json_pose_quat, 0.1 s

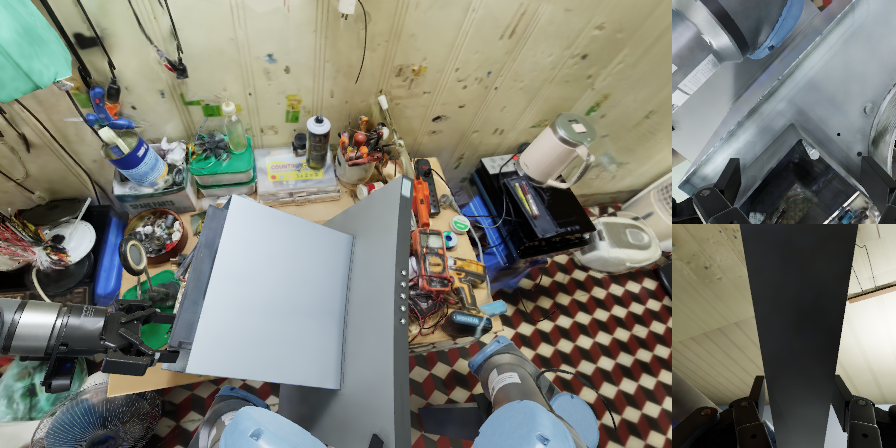R 52 30 352, 79 -47 39, 25 83 49, 51. L 272 361 333, -11 -84 -53, 82 22 -52, 87. Camera 122 165 979, 46 -16 -87, -17 -98 9
{"right": {"position": [0.052, 0.030, 0.352], "rotation": [0.834, 0.288, 0.470, 0.015], "gripper": 0.051}, "left": {"position": [0.272, 0.361, 0.333], "rotation": [0.185, 0.432, 0.759, -0.450], "gripper": 0.087}}

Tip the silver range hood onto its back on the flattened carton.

{"right": {"position": [0.053, 0.034, 0.346], "rotation": [0.834, 0.287, 0.471, 0.016]}, "left": {"position": [0.272, 0.361, 0.332]}}
